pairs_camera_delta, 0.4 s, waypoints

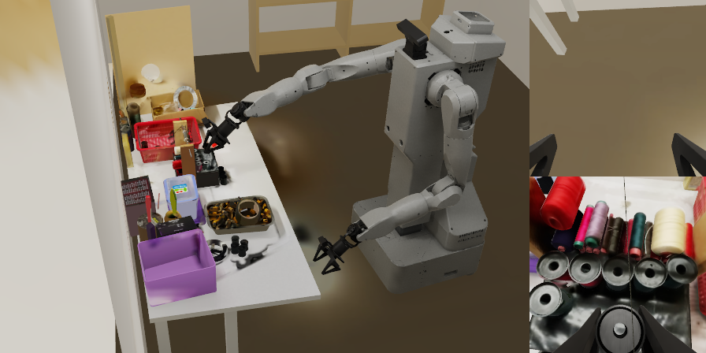R -241 -117 2757, -70 69 20, -35 -57 74, 30. L 235 380 2833, -72 68 13, -30 -49 82, 89. Base. Camera 1708, 0 -80 -61

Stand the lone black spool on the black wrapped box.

R: position x=-2 y=+5 z=-1 rotation rx=-0.8 ry=-0.1 rz=-0.3 grip=-9 | L: position x=+0 y=+0 z=+0 rotation rx=+0.0 ry=+0.0 rz=-0.2 | base forward=-1 left=+0 turn_left=+0.0
